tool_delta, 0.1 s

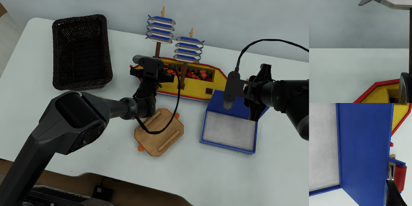R 270 622 277, 8 90 43, 20 -43 88, 30. L 6 720 439, 19 32 93, 98 0 -20, 14. Camera 823, 0 93 37, 100 0 0

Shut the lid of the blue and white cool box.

R500500500500500500501 L489500497500500500486
